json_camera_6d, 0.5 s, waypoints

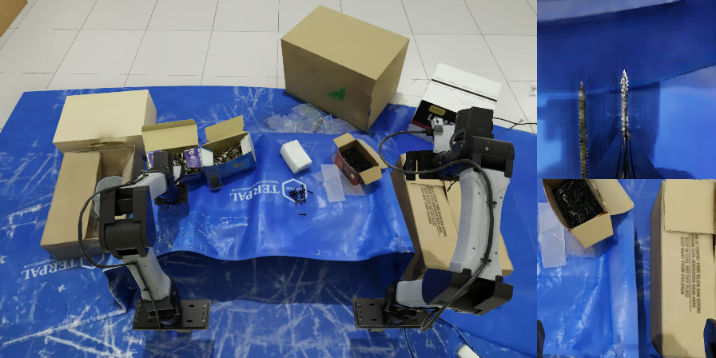R 394 -25 827, 1 7 100, 100 2 -1, 98. L -313 69 1128, -4 27 96, 100 -7 6, 3. Camera 988, -1 -54 -84
{"right": {"position": [0.394, -0.025, 0.827], "rotation": [0.018, -0.997, 0.069, 1.000, 0.018, -0.010], "gripper": 0.098}, "left": {"position": [-0.313, 0.069, 1.128], "rotation": [-0.085, -0.961, 0.262, 0.995, -0.070, 0.064], "gripper": 0.003}}

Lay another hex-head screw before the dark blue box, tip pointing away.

{"right": {"position": [0.394, -0.025, 0.827], "rotation": [0.018, -0.998, 0.068, 1.000, 0.017, -0.009], "gripper": 0.098}, "left": {"position": [-0.313, 0.066, 1.126], "rotation": [-0.086, -0.964, 0.253, 0.996, -0.074, 0.057], "gripper": 0.017}}
